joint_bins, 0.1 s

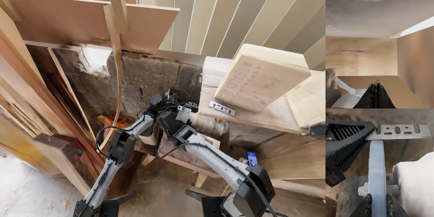R joints 40 105 81 -34 49 49, 413 -127 166, 75 -36 -56, -42 -91 3, 15. L joints -31 161 129 36 49 -94, 527 -157 141, 16 -99 6, 0 6 100, 4. Camera 110 -3 785, 50 -2 -87, -2 -100 1

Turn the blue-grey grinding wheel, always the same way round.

126 132 133 129 128 124 107 128 128 129 128 128 128 0
